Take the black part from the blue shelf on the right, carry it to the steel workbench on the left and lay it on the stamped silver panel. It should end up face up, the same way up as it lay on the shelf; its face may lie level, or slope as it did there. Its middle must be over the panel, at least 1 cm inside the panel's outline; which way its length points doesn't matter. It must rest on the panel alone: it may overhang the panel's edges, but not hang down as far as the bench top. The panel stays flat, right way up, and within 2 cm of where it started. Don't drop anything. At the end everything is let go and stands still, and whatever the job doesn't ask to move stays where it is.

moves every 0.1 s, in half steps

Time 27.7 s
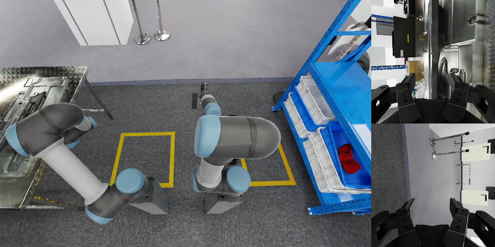C558 R519689430489542590503409542055 L249726380409538513539592502055

L505494503
L505494503
L503496504
L502496502
L502496502
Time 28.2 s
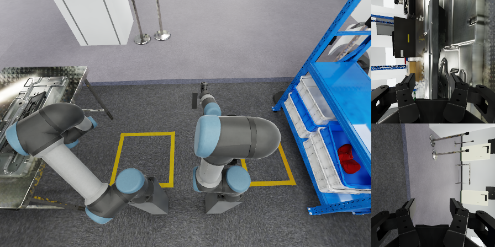C558 R519689430489542590503409542055 L249725380409538513539592502055

L502496502
L502496502
L502498502
hold
hold
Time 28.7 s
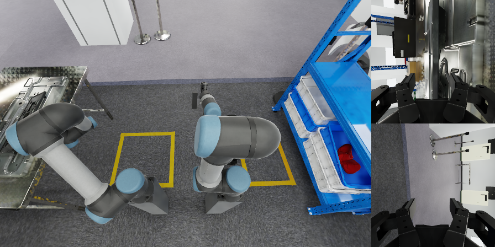C558 R519689430489542590503409542055 L249725380409538513539592502055

hold
hold
hold
hold
hold
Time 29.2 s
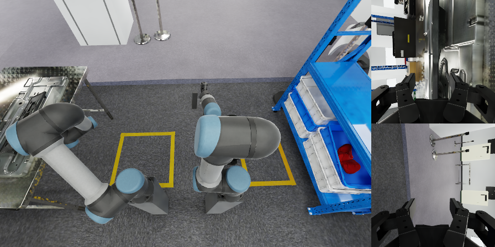C558 R519689430489542590503409542055 L249725380409538513539592502055

done
